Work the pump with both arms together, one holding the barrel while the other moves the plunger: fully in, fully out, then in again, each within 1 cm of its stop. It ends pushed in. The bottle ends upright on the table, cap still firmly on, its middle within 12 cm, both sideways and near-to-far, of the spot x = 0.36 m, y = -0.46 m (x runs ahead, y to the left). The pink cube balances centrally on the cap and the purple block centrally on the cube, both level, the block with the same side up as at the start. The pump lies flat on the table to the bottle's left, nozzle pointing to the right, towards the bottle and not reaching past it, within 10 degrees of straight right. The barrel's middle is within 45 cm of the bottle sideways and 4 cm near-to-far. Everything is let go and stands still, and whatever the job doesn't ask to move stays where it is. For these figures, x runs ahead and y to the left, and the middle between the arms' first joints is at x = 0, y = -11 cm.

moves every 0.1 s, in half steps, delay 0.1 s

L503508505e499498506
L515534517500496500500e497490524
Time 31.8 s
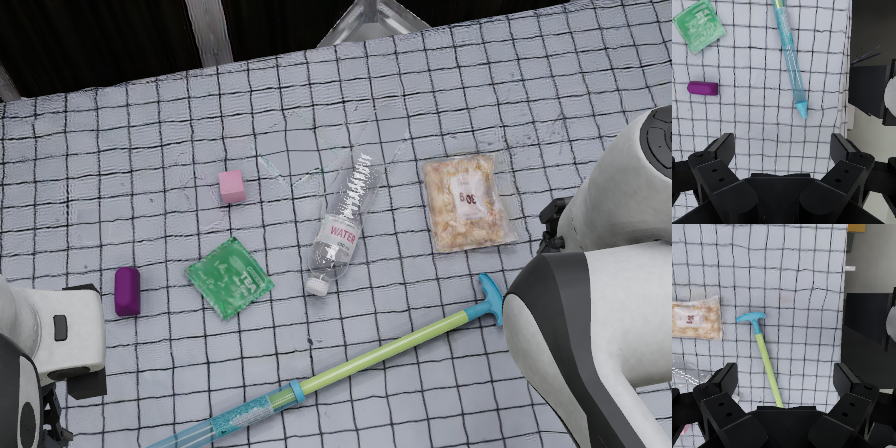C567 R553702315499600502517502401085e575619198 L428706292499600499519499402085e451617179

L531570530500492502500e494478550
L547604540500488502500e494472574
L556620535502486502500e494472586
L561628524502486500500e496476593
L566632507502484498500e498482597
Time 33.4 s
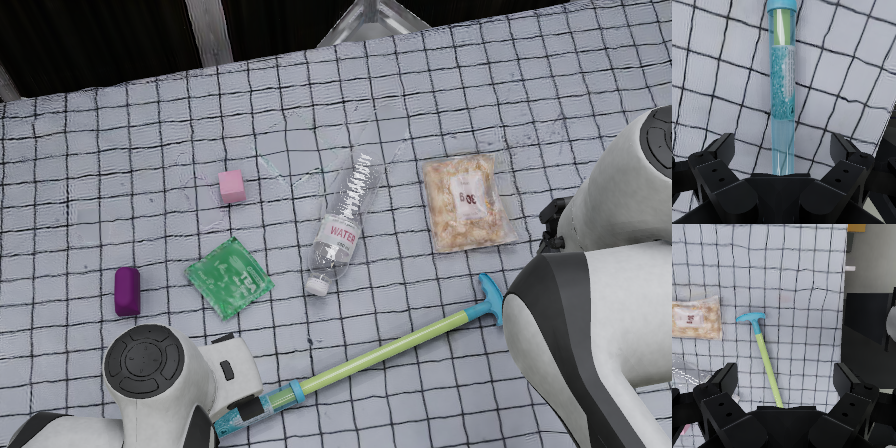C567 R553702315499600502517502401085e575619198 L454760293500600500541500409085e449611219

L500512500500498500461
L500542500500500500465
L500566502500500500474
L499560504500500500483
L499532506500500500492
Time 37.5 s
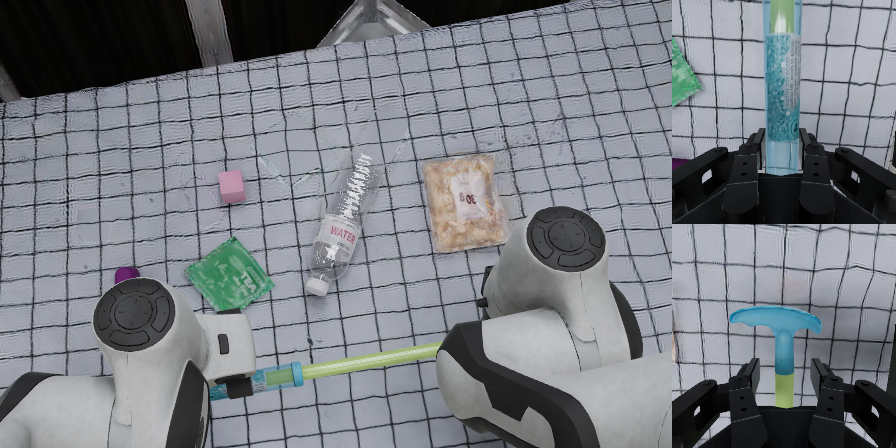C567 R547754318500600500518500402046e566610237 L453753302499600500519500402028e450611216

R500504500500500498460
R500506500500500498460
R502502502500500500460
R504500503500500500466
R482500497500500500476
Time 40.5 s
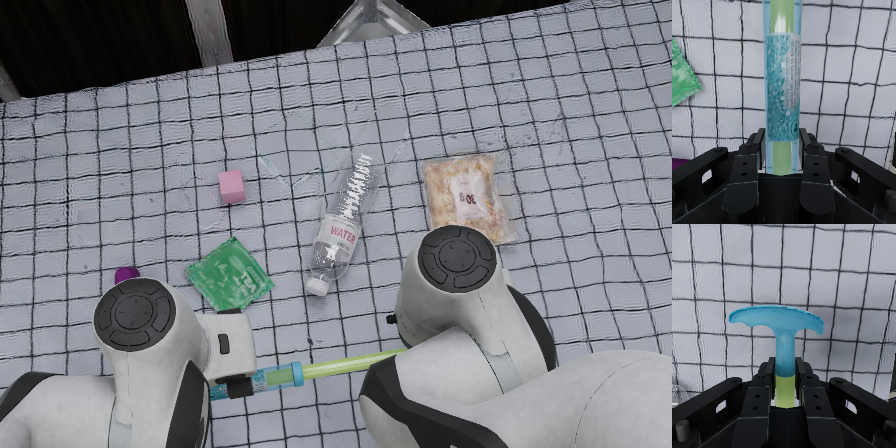C567 R525754314501600500518500402016e562611240 L453753302499600500519500402028e450611216

R565500512
R564500514
R564500514
R564500514
R565500512
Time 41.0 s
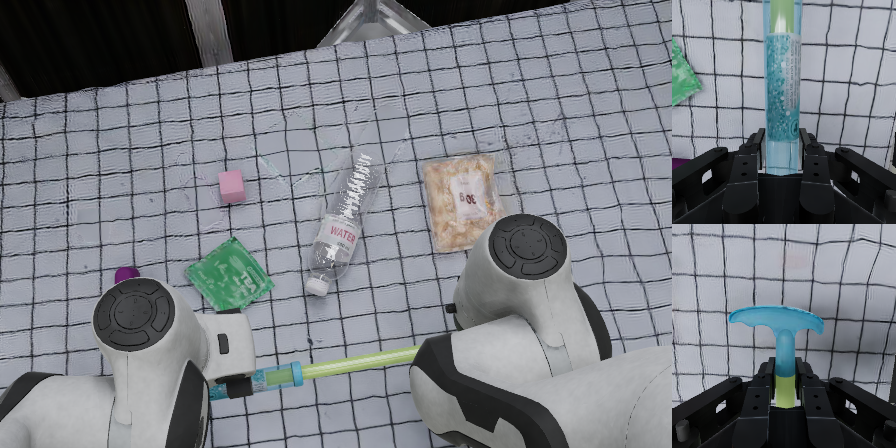C567 R541754317500600500518500402016e565610239 L453753302499600500519500402028e450611216

R557500511
R547500509
R543500508
R535500507
R527500505
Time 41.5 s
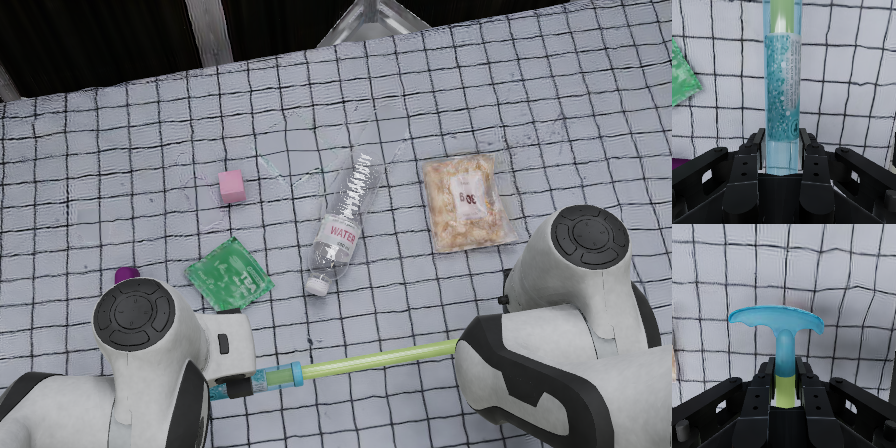C567 R555754319500600500518500402016e567610239 L453753302499600500519500402028e450611216

R520500504
R518500503
R515500505
R517500505
R517500505
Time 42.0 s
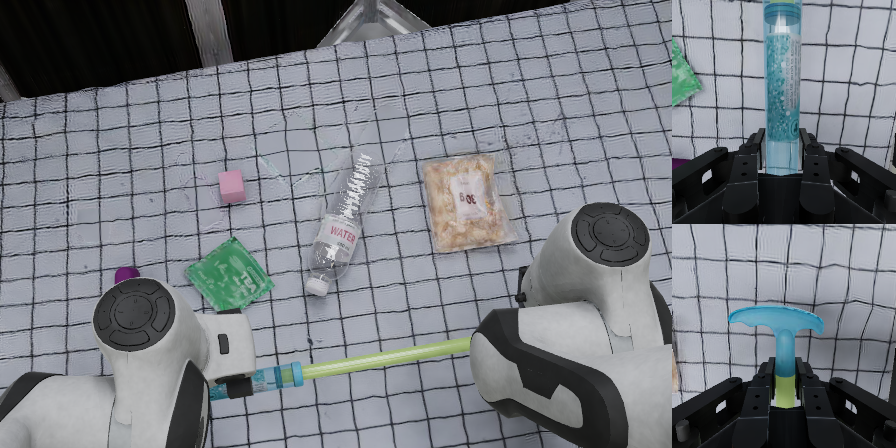C567 R558754320500600500518500402016e568610239 L453753302499600500519500402028e450611216

R518500503
R516500503
R509502504
R504502503
hold
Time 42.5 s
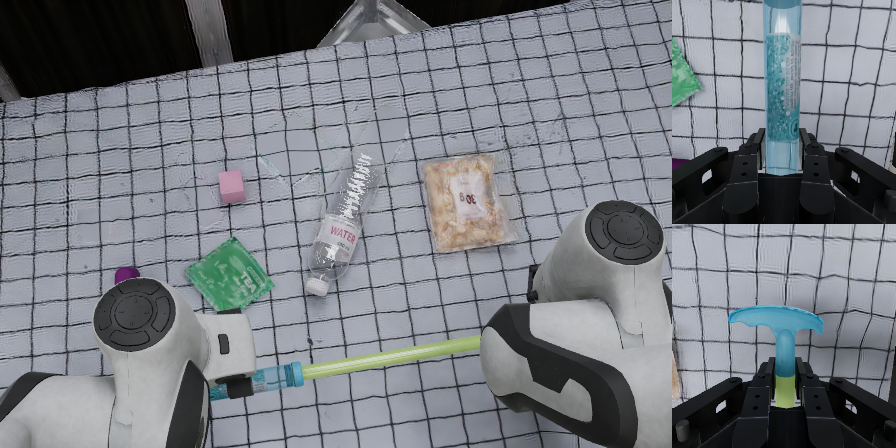C567 R561754320500600500518500402016e568610239 L453753302499600500519500402028e450611216

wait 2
R482500497
R463500493
R437498488
R429498486
R435496488
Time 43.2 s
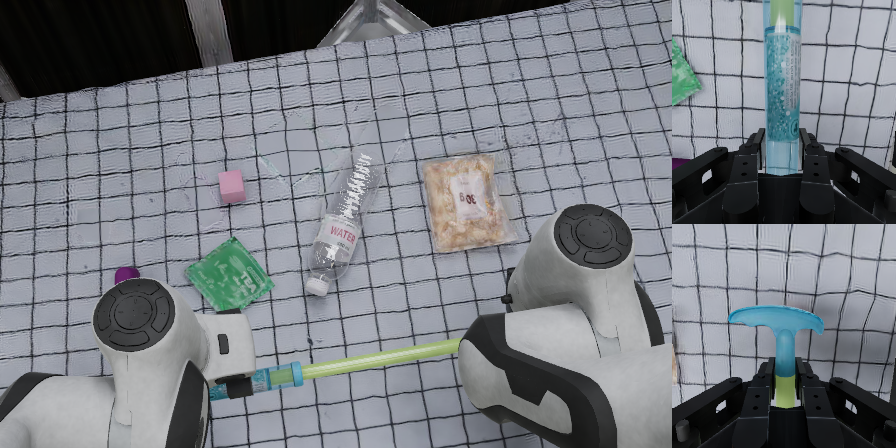C567 R552754319501600500518500402016e567610239 L453753302499600500519500402028e450611216

R435498488
R433498487
R433498487
R433498487
R433498487
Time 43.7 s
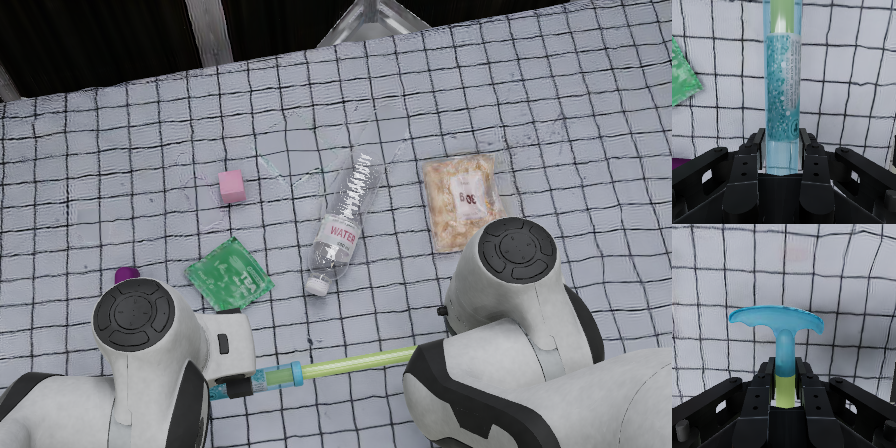C567 R534754316501600501518501402016e563611239 L453753302499600500519500402028e450611216

R433498487
R435498488
R433498489
R435498490
R433498489
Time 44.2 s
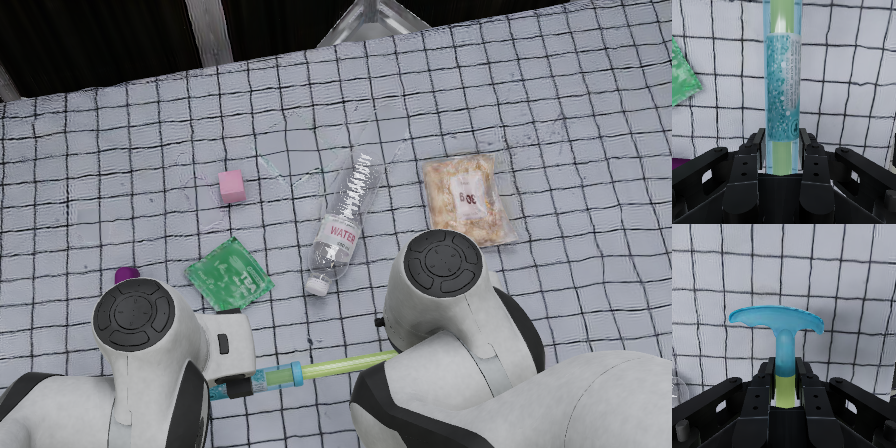C567 R518754313501600501518501402016e560611241 L453753302499600500519500402028e450611216

R435496490
R435496490
R447496492
R460498494
R472498497
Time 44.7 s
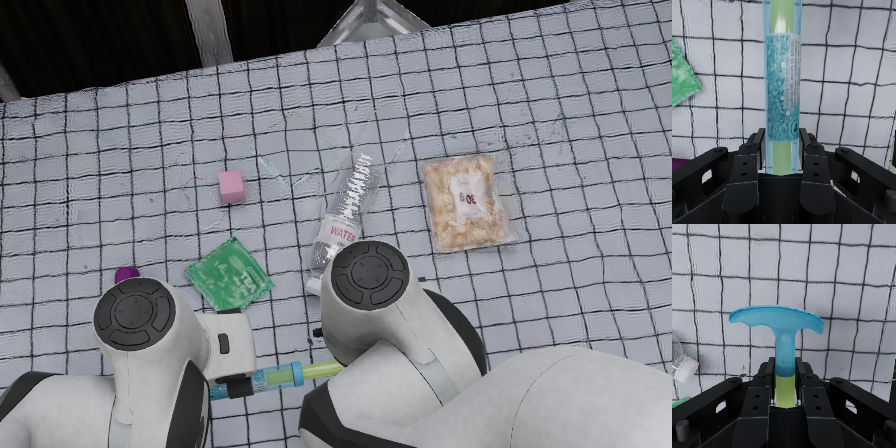C567 R503753310500600501518500402016e557612244 L453753302499600500519500402028e450611216

R482498499
R494498501500500500534
R498498502500500500534
R498480502500500500533
R500464498498500500525
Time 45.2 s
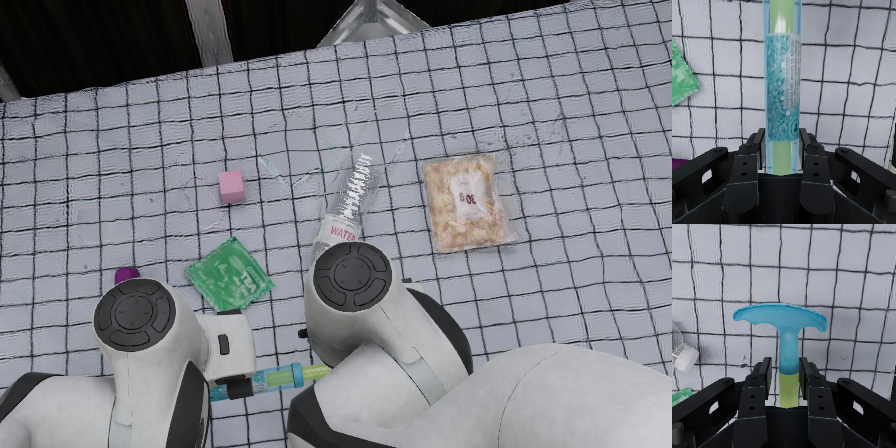C567 R500753310500600501517501402034e556612243 L453753301499600499519499402028e450611216

R507452497498500500540
R511456496498498500540
R515468499500498500534
R513474498500498500525
R509478498498500500517
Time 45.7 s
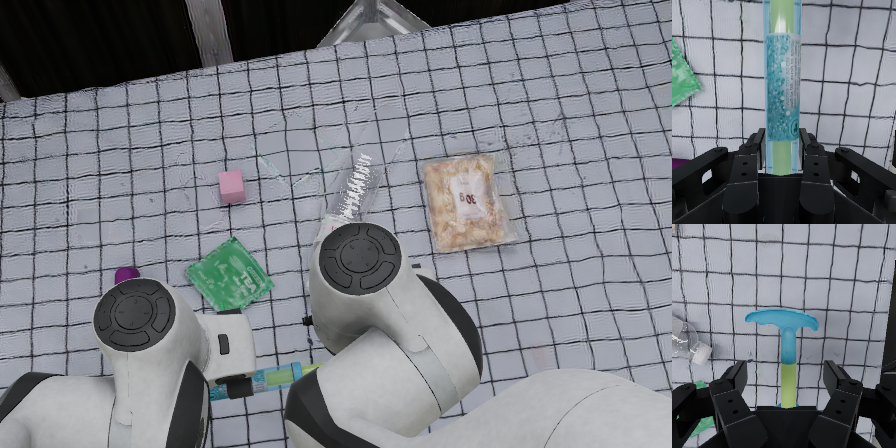C567 R502743310500600501518501402073e560611236 L453753302499600500519500402028e450611216

R507484495498500500508 L500500500500490500490
R507486497 L500500500500480500490
R509486498 L502500500500476500490
R509486498 L502500500500476498490
R509486498 L502500500500476500490
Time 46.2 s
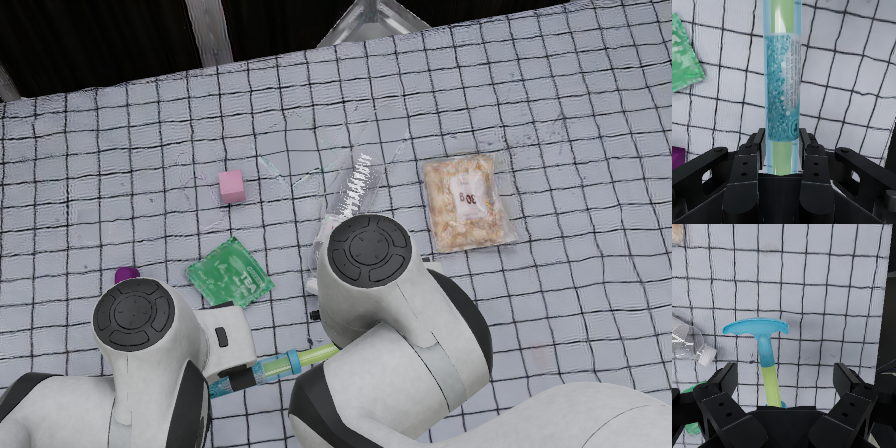C567 R504739311501600501517501401085e562610233 L453753302500600500533500406028e450611216

R505490497 L500500500500484500490
R503494496 L502500500500456500490
R501498496 L500500500500422500490
R501500496 L502500498500416500490
R501500496 L504498499500416500490
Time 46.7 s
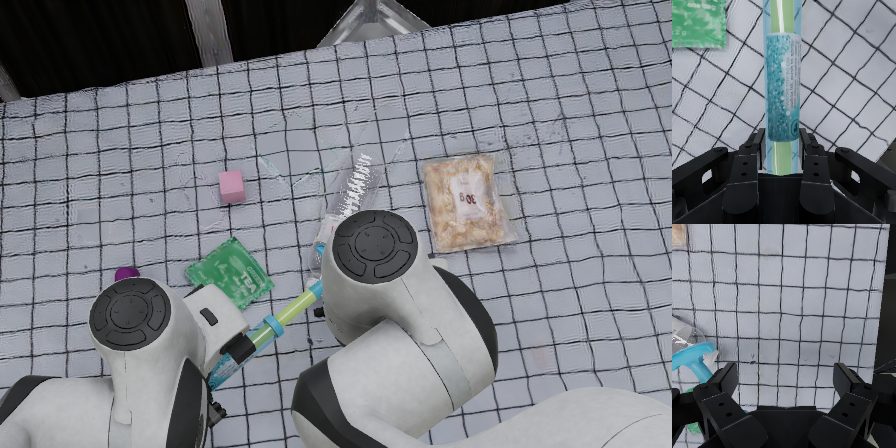C567 R505738311501600501517501402085e563610231 L453753301500600500572499431028e451611217

L500498500500414500490
L500498500500414502490
L502498498500416502490
L502498498500416500490
L500496498500414500490
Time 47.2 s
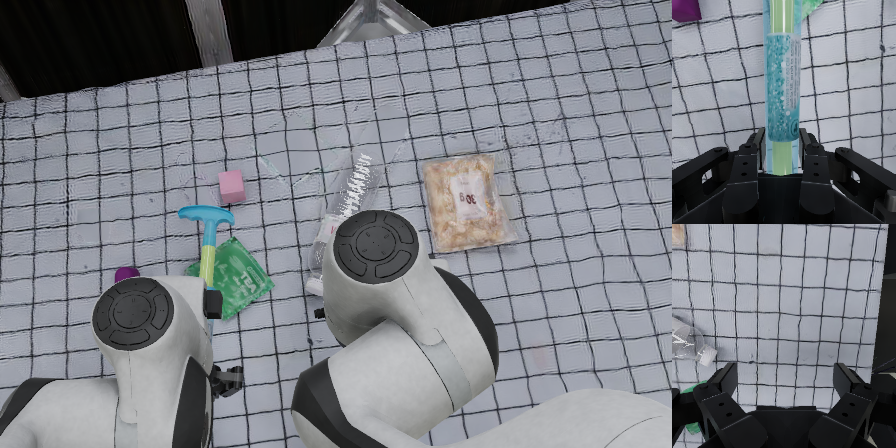C567 R505738310501600500518500402085e563610231 L454753301501600500599499515028e453611217

L498498498500414500490
L501498496498416502490
L503498496498416502490
L500496498500414502490
L502496498500414502490
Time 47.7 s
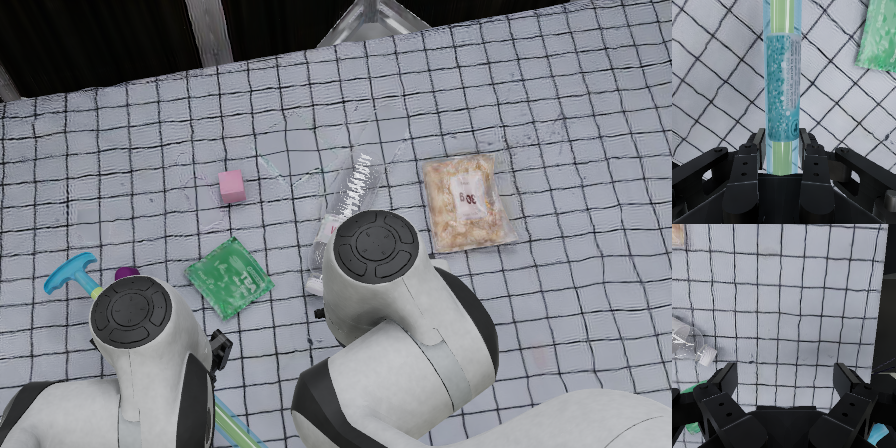C567 R505738310501600500518500402085e563610231 L455753301501600500562500579028e455611217

L501498496500414500490
L500500498500414500490
L500498500500428502490
L500498498500440502490
L500498498500468502490
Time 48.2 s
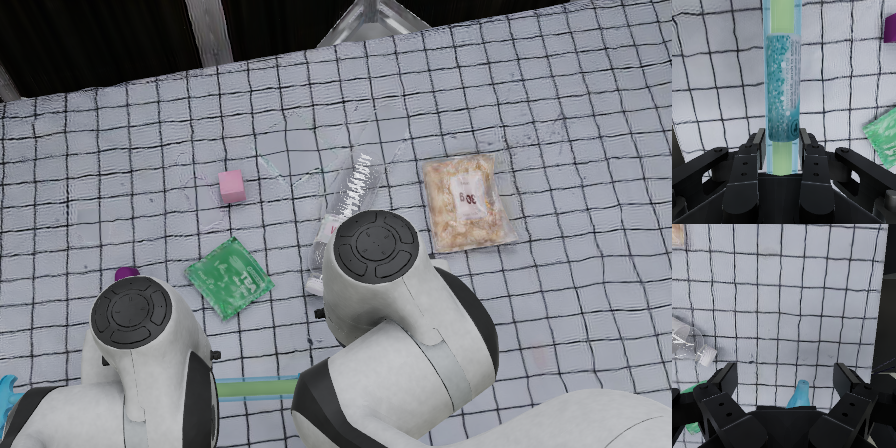C567 R505738310501600500518500402085e563610231 L455753301501600500490500599028e458612216

hold
hold
L496498497
hold
hold
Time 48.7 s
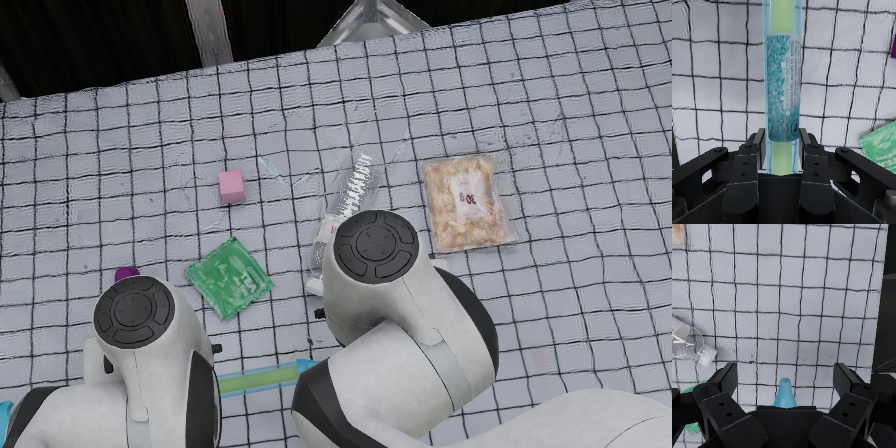C567 R505738310501600500518500402085e563610231 L455753301500600500481500598028e458612216

hold
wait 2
L500518500
L500538500
L502562502
L501572504
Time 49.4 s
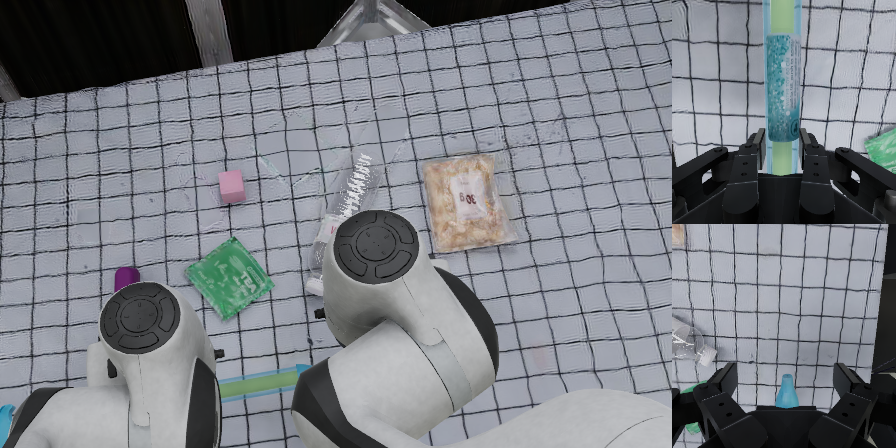C567 R505738310501600500518500402085e563610231 L455758301499600500482500598028e456612221

L501562504
L501552504
L499548506
L501540506
L504532503
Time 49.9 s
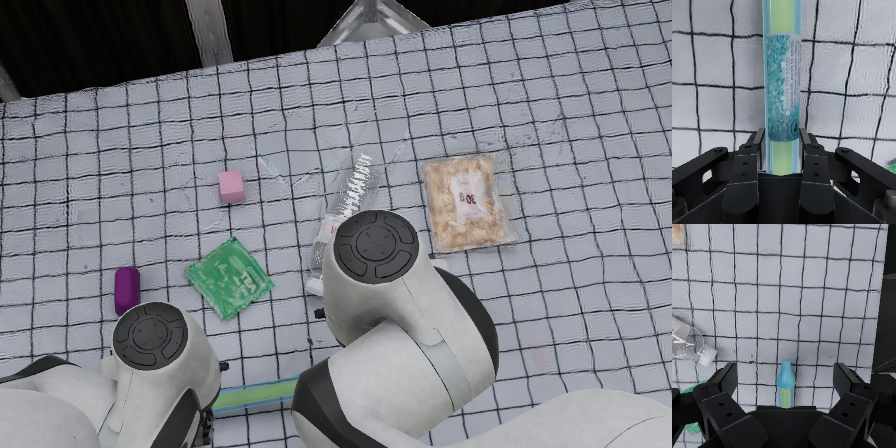C567 R505738310501600500518500402085e563610231 L455772301500600500481500598028e440615239

L502516502
L497504504
L497502504500500498532
L500502500500500498532
L500482500500500498532
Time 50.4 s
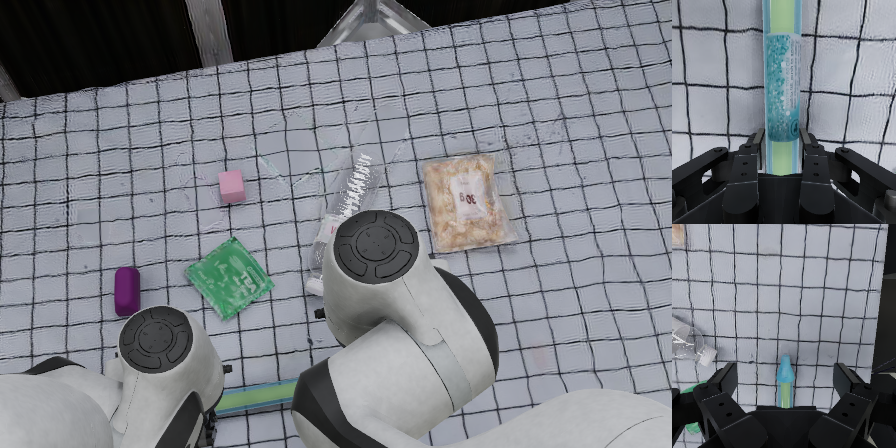C567 R505738310501600500518500402085e563610231 L455775301500600500482500598032e441617242

L502460498500500498523
L500446502500502500515
L501450504500506502506
R497502506502496498500 L503462529498516500506
R496504511503490496500 L503466549498526498506
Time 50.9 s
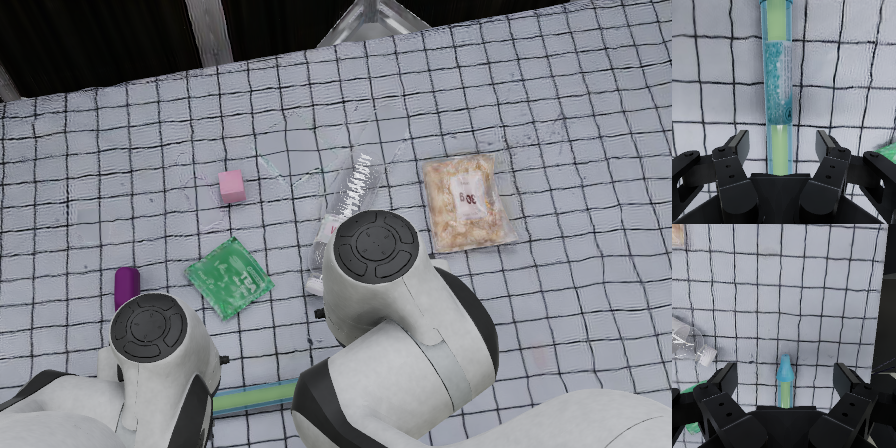C567 R505738310501600501519501402085e562611232 L455764304500600501488499599062e446613233

R491512527508480491500 L504474564498532498500
R487518538510472488500 L504484562498532500500
R485522546511470486500 L502492562498532500500
R487522546511470486500 L502490565500534500500
R487520548513468484500 L502492565500534500500
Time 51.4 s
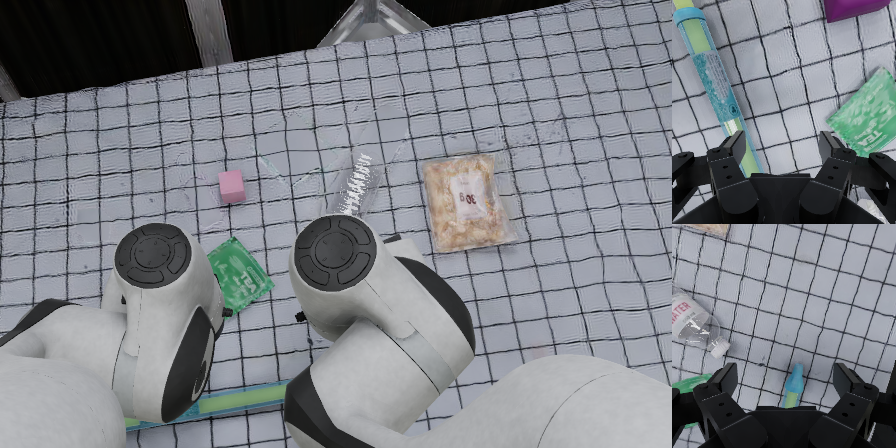C567 R502742319509599510543505410085e558611240 L456758320500600501519499598066e443615238

R485522546513468484500 L502496564498534500500
R483520546513468486500 L502500565498534498500
R484520550513468486500 L501500567498534498500e491522547
R485520548513468486500 L504502566500532500500e495524546
R483522546513468486500 L508504565498532500500
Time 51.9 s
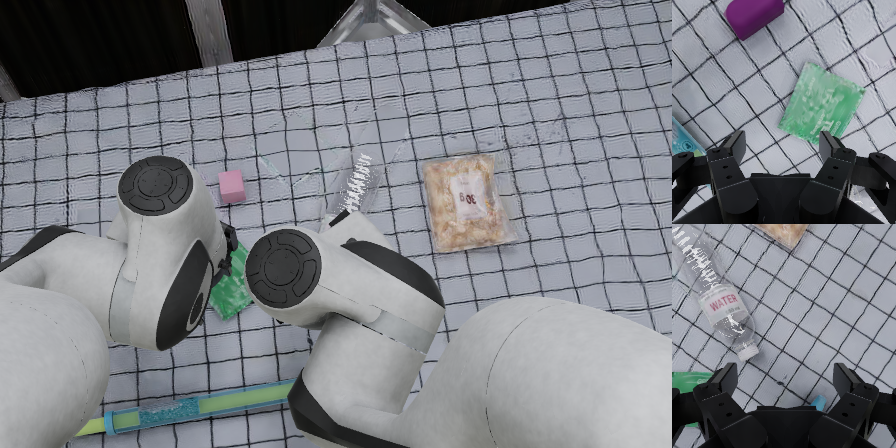C567 R499746329517596524567507426085e554614251 L457757335501600501547499588066e439619247

R483520546513468486500 L504506566498534500500
R485520548513470486500 L497508567498534500500
R483520548513468486500 L503506568500534500500
R483522548513468486500 L508504565500534500500
R484520540512472490500 L506504566500534500500
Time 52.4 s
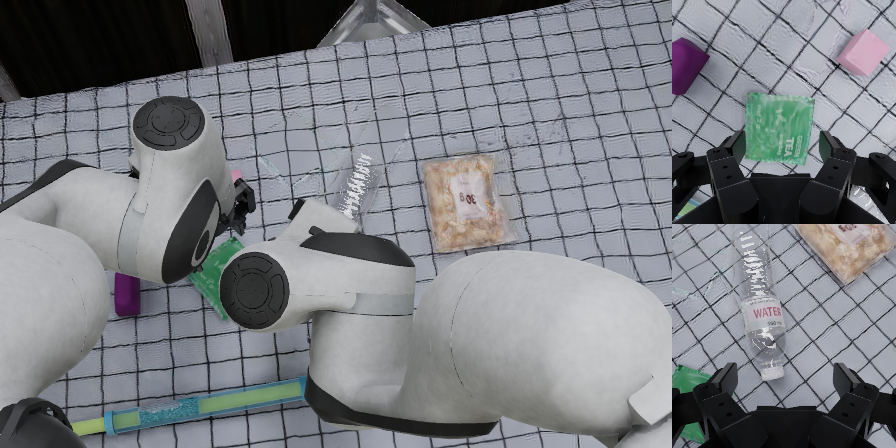C567 R495752341519589541589502454085e549618262 L458758354501600501575499566066e436628260

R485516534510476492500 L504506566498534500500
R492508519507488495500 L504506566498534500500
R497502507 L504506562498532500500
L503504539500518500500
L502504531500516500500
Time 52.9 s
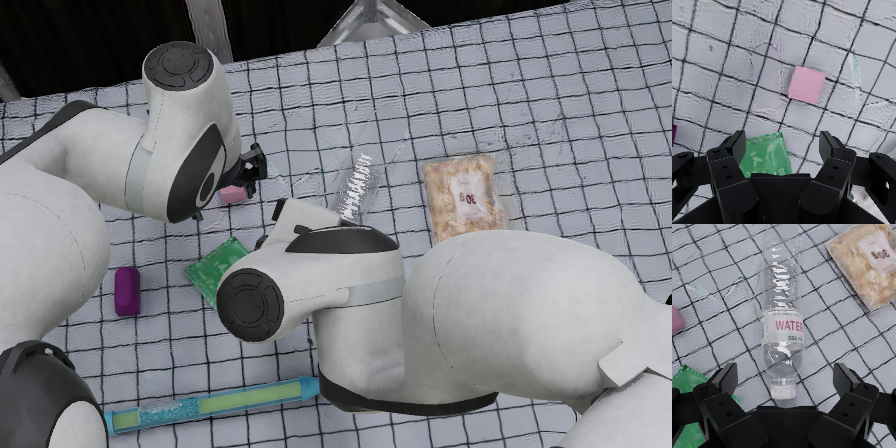C567 R493754346518587547593500463085e547620266 L458759369501600500590499543066e433636269

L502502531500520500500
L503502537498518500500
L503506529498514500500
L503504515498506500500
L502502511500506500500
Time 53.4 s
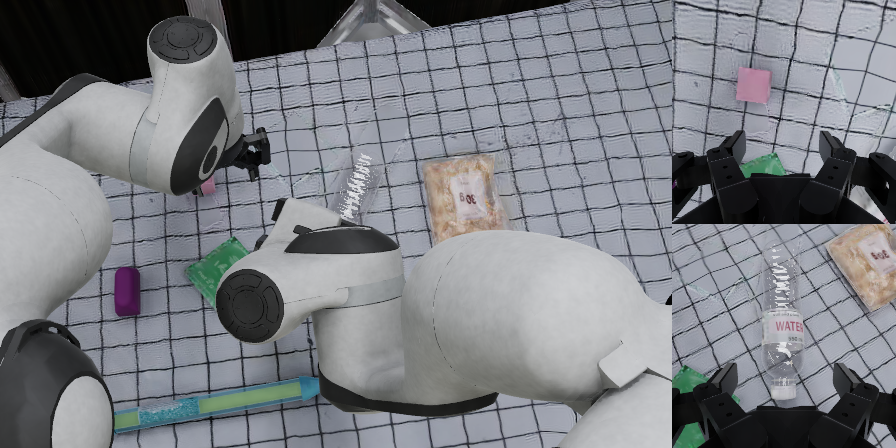C567 R493754346518586547593500463085e547620266 L458759375501600500595500531066e433641274

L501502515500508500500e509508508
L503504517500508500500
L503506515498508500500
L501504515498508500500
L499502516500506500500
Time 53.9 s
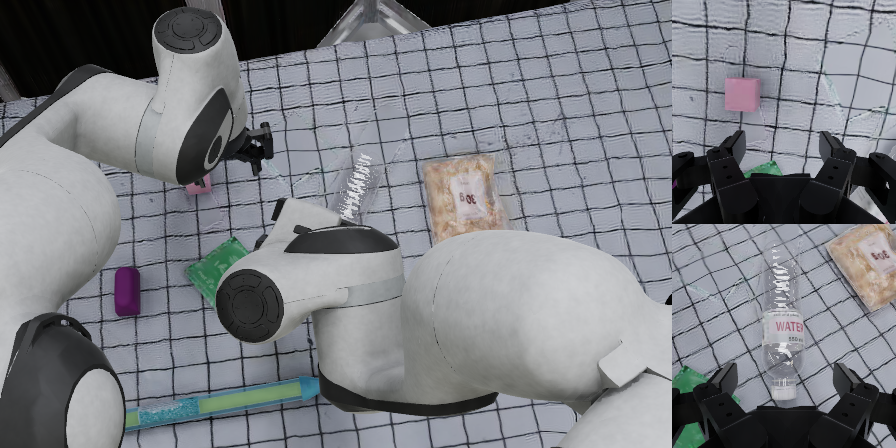C567 R493754346518586547593500463085e547620266 L459759379500600500597500524066e434643275

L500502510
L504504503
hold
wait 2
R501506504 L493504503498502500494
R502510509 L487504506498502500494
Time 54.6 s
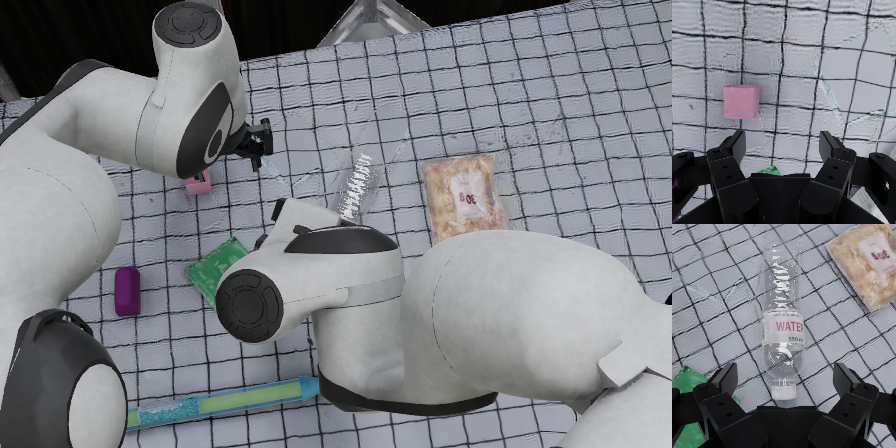C567 R493754346518586547593500463085e547621268 L459760380500600500598500522064e433645276

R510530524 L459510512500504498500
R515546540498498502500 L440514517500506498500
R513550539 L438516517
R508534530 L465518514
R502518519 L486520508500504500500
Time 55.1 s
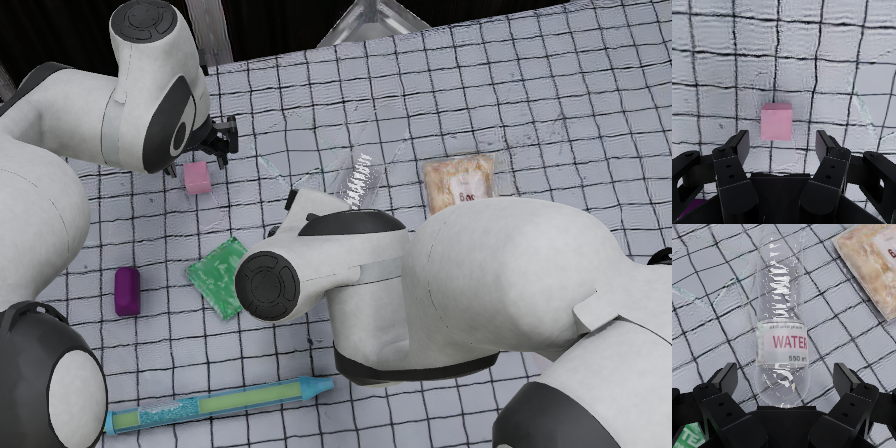C567 R496763353518587546593500464085e545626276 L447762383501600499598499520060e429648278

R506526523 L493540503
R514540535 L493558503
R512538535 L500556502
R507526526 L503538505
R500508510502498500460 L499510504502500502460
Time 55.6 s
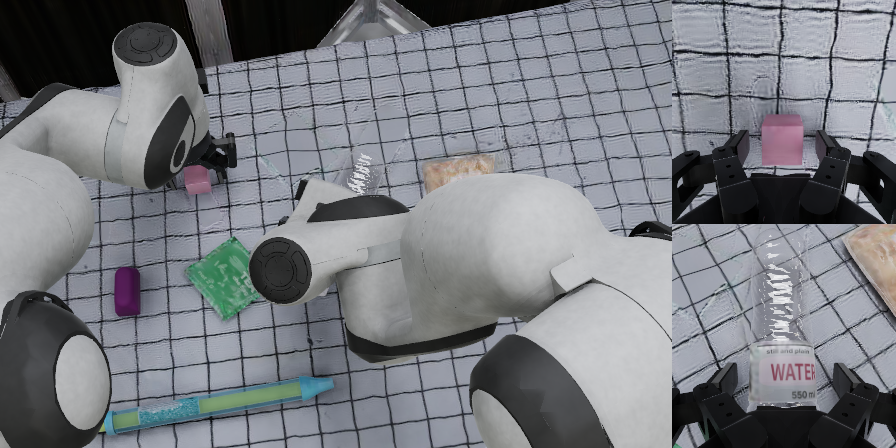C567 R498772360518587546593500464085e544631283 L446774383501600499598499518060e428654281

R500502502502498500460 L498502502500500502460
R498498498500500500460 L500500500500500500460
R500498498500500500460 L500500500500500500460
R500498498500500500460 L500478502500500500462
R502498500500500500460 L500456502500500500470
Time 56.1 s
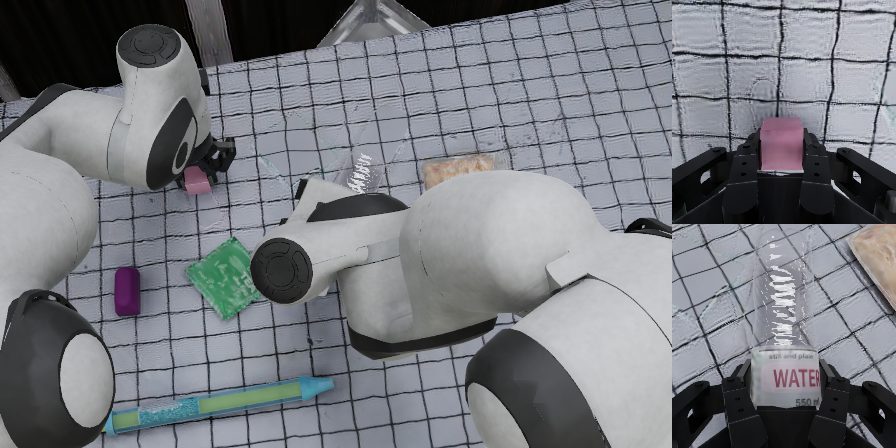C567 R498772361518586547593500464051e544632283 L445774384500600499598500518030e429653281

R502484500498500500460 L512436492500504500470
R502470500498500500460 L524434480498510498470
R500458500500500500460 L529440475498510498490
R505442497497500504460 L532452473500514498490e515458474
R512432490491502504490 L538462471500518500490e519462475
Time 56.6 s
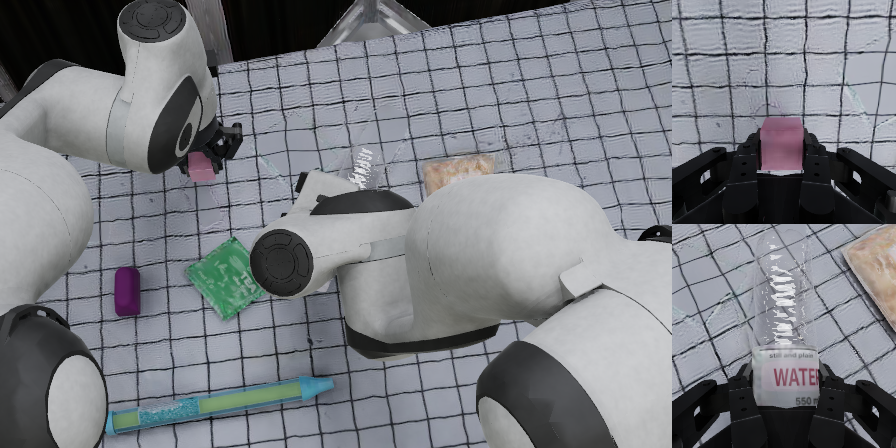C567 R498767360517587546593500464046e546629280 L450759381500600500599500511030e430645276

R516426491489502506490 L543474468498516500490
R523432484482502511490 L540476471500516500490
R530444471473502515490 L538476471500518498490
R528460479477502512490 L529482477500512498490
R526454481479502512490 L533486476500514498490
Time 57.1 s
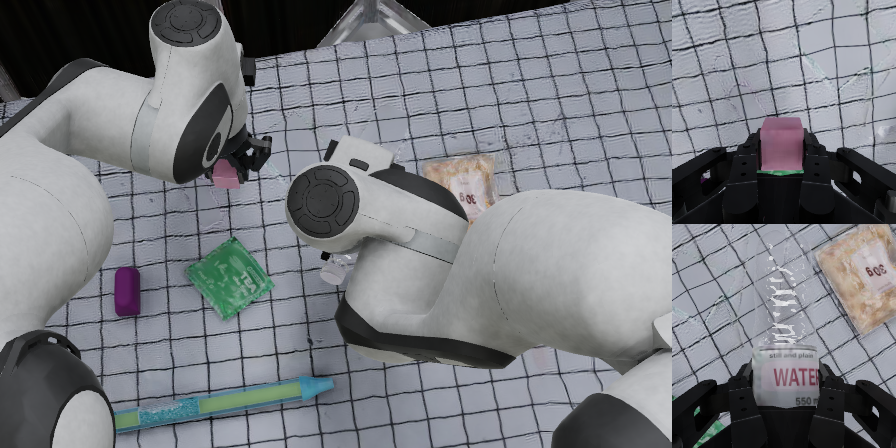C567 R505752356511594531592502461046e554620269 L460752374500600500600500495030e434638271

R522452472475504515490 L538490473500518500490
R527456479479502512490 L534490474500514500490
R532454480480502510490 L536492474500514500490
R528462469471504515490 L541498469500520498490
R544456464466504520490 L557502460500524498490
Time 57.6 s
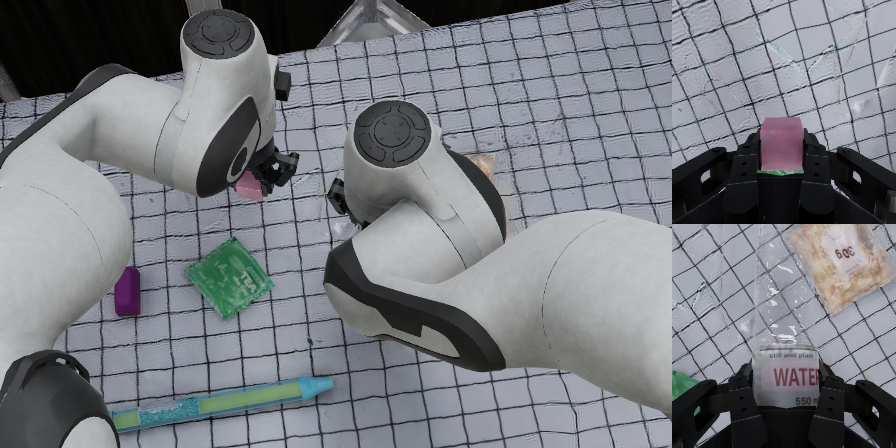C567 R513742348499600507590504456046e559615259 L471750368501600499598499478030e437633267

R546454470470504519490 L554498462500524500490
R541470465468504520490 L550498465500522500490
R543478466468504520490 L552500465500522500490
R549478469470504521490 L552496461500524500490
R550480465470504519490 L552494463500524500490
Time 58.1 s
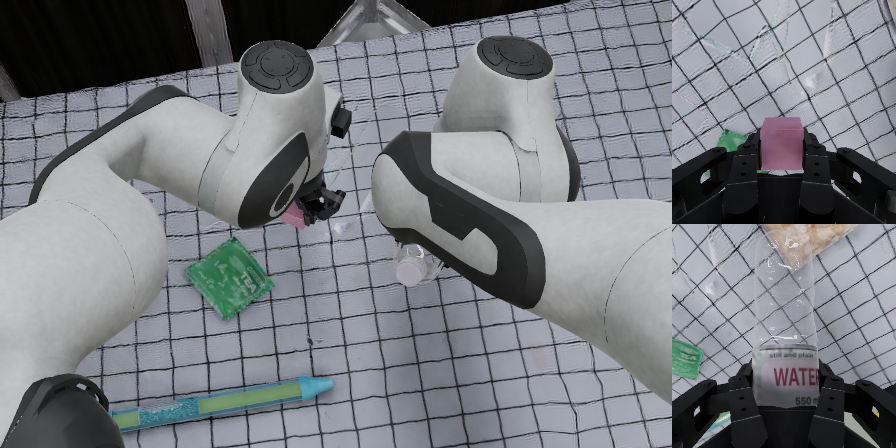C567 R527735340481596478587506451046e563613255 L486749358501600499590499457030e440630264

R546484462468504518490 L550488465502522500490
R547488466468504518490 L550486465502522500490e522482480
R547488468468504518490 L550478465500522500490
R547486466468504518490 L550474465500520500490
R547484468470504519490 L545468466500520500490
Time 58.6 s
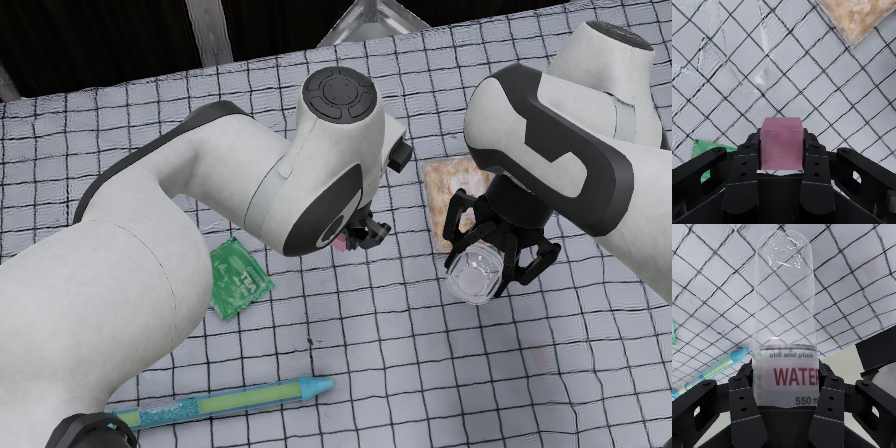C567 R540733329466581452584503445046e568615260 L500745350500600500579500439030e445627260

R546486470470506519490 L548466464498522500490
R528490483481504513490 L529476475498514500490
R519490487486502510490 L524478480498510500490
R513486486486500508490 L524480482500512500490
R520486481484502509490 L531476477500512500490
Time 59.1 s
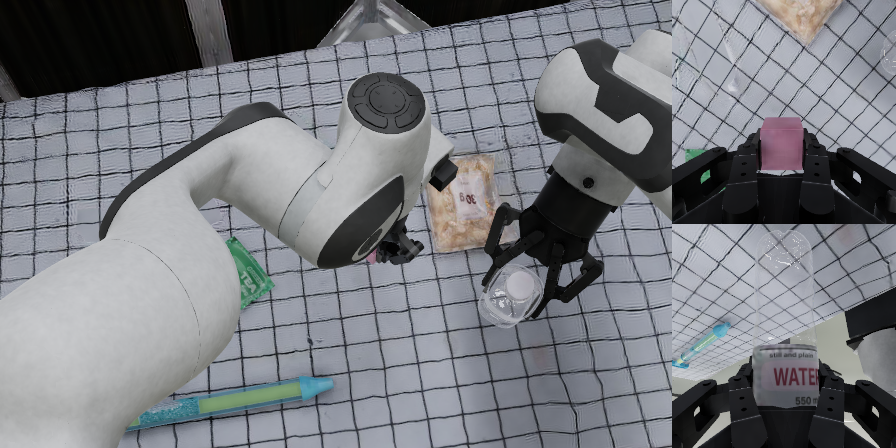C567 R548732323457568441582502442046e572617266 L508739344500600499570499429030e447624256

R522492492488502508490 L524478480500510500490
R514492492491500506490 L515486485498508500490
R503490494493498503490 L508494491
R507492495495500503490 L505494493
R512490492493502505490 L503496494500502500490
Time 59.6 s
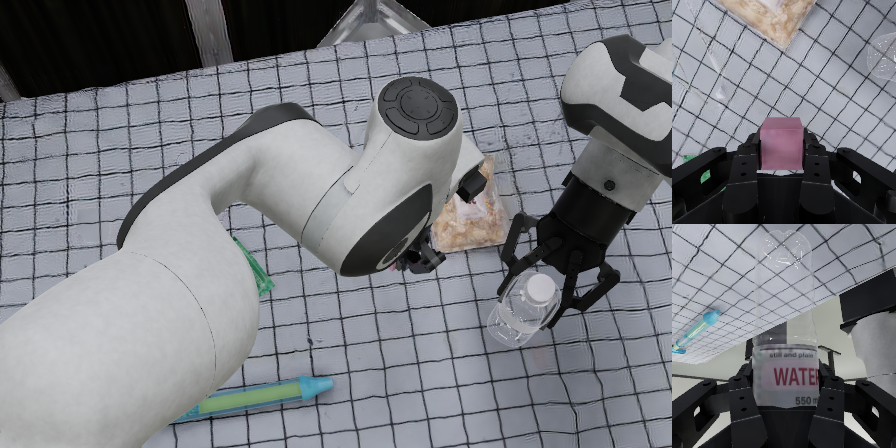C567 R552731321453560436581501441046e575619270 L513735341500600500565500424030e449623254

R514490490491502506490 L503496494
R511492494493500507490 L503496494498502500490
R509492494493500505490 L503496494
R510490492493500505490 L503496494500502498490
R509492496495500503490 L503496496
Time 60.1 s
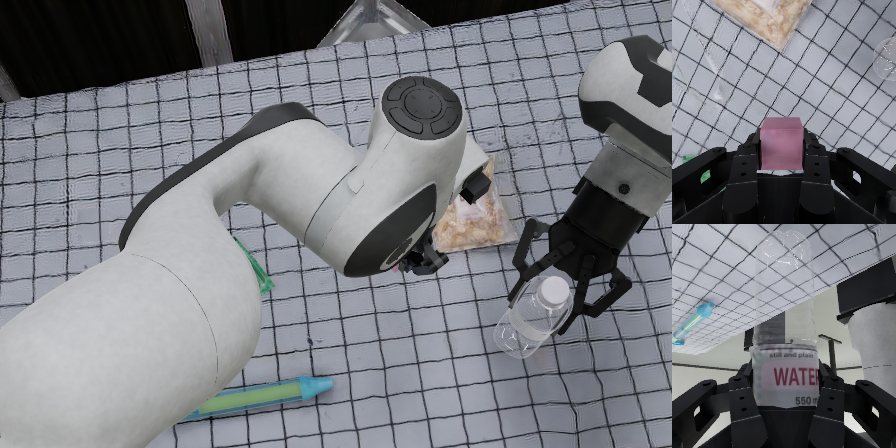C567 R555731318449553432580500440046e577620271 L515734340500600499564499423030e449622253

R502492500
R498492502
R498492500
R500492500
R500492500
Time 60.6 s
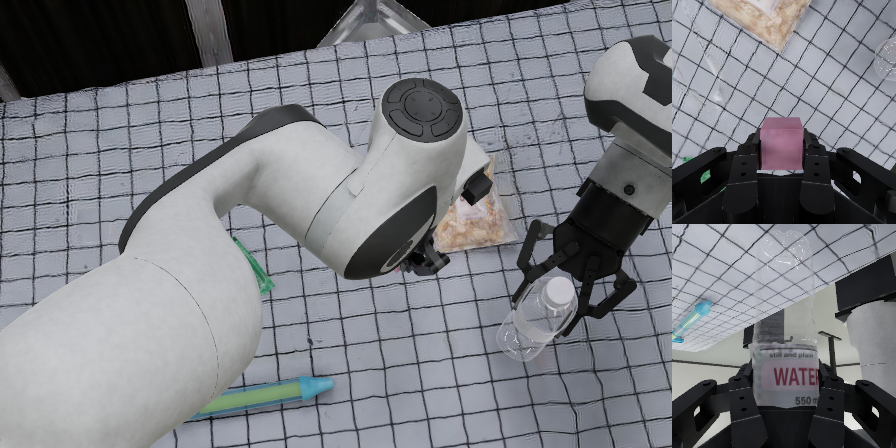C567 R556731318449553432580500440046e577621272 L515734340500600500564499423030e449622253

R500494500
hold
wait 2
R498506500
R500514500
R500544500
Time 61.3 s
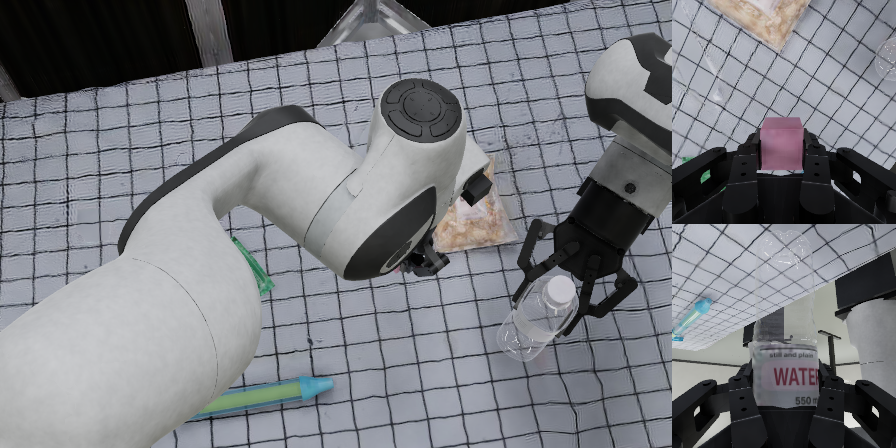C567 R556731318449552432580500440046e578621273 L515734340501600500564499423030e449622253

R500568500
R500570500
R500544500
R500522502
R500512502
